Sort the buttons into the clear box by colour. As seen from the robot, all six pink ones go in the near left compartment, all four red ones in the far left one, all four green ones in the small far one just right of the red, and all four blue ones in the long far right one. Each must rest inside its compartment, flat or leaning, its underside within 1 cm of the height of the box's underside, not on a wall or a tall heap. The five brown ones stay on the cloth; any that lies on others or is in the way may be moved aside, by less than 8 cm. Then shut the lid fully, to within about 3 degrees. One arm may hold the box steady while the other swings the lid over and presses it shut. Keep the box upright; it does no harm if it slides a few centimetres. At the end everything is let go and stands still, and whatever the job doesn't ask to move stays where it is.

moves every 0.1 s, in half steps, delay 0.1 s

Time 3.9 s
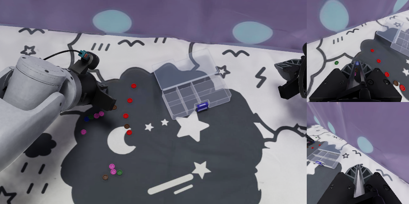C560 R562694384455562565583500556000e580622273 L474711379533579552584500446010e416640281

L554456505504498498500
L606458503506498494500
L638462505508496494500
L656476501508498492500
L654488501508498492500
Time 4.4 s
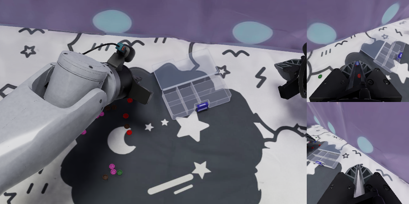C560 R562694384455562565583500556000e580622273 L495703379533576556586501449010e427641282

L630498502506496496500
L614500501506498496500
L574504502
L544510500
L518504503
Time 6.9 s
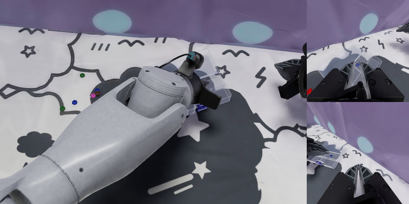C560 R562694384455562565583500556000e580622273 L523705379533572561587501452014e450640283

L394480499494476500500
L360494497492468500500
L344510493492466500500
L346514493492466500500
L365526492492470502500
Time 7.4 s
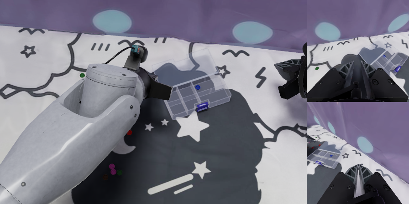C560 R562694384455562565583500556000e580622273 L492702379517576563597500474018e435647276

L386530493494474500500
L424526494496484500500
L450520496496490500500e474498497
L480508499e484496503
L490502502
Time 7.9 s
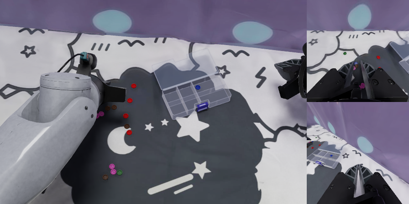C560 R562694384455562565583500556000e580622273 L471708377506579561600500490018e427650271

hold
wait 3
L500508498
L502518496
L502520496
L502520496
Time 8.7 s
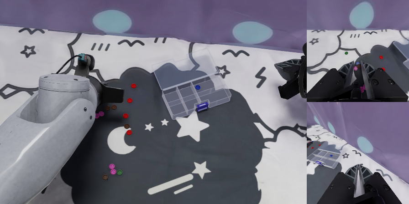C560 R562694384455562565583500556000e580622273 L470710378506579562600500491018e427650272

L502510498500500500488
L502504498500500500488
L500504498500500500495
L500504498
L500504496
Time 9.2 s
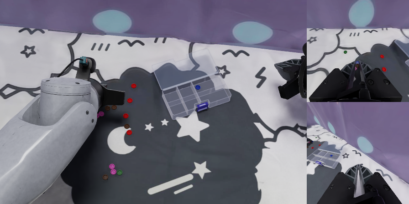C560 R562694384455562565583500556000e580622273 L470711378506578562600500491010e427650272

L500504496
L500504498
L500504498
L500504498
hold
L500490498
L500476498
L522462503502502500500
L544456508504506500500
L589458510506514498500
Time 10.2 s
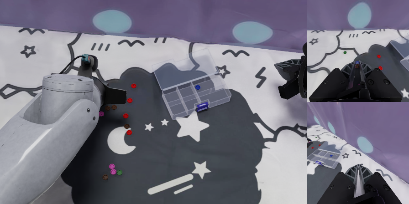C560 R562694384455562565583500556000e580622273 L473708377506579561599501489010e428650272

L617462510508518496500
L631478510508520496500e548476538
L629488512508520498500e554470539
L625492512508522500500
L627492510508520500500
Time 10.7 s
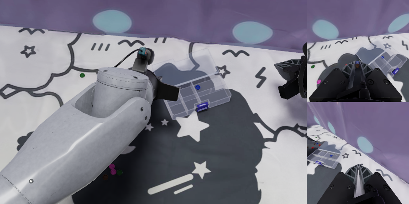C560 R562694384455562565583500556000e580622273 L502703379518575564596499473010e440645279

L609496509506518500500
L596498507504516500500
L561504509504508500500
L540506506504506500500
L514510503
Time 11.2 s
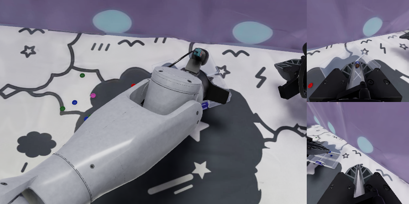C560 R562694384455562565583500556000e580622273 L525704380527572564592500461010e455637284

L504506504
L502500504500500500505
L502496504500500500505
L502494504
L502496502
